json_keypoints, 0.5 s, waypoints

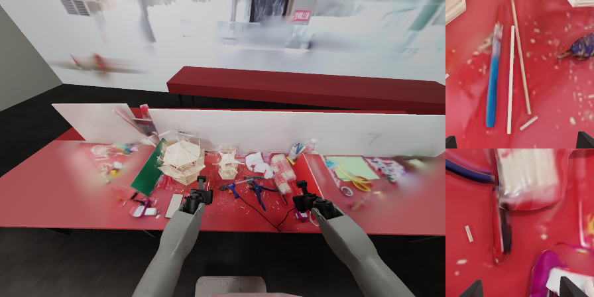R 485 -349 158, 57 -3 -82, 15 -98 14, 46. L 511 164 168, 61 -6 -79, -8 -100 1, 69. Base. Camera 158 61 904, 68 0 -73, 0 -100 0
{"right": {"points": [415.8, -346.1, 256.6, 479.5, -317.2, 153.7, 489.6, -381.7, 162.9]}, "left": {"points": [437.5, 170.6, 262.3, 507.3, 119.3, 168.1, 514.6, 208.1, 167.3]}, "base": [0.0, 0.0, 0.000]}

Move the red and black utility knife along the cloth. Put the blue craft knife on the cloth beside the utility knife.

{"right": {"points": [415.9, -346.0, 256.7, 479.6, -316.4, 153.8, 489.8, -382.0, 163.0]}, "left": {"points": [437.9, 170.8, 262.7, 507.6, 119.6, 168.5, 514.9, 207.8, 167.5]}, "base": [8.8, 0.1, 0.001]}
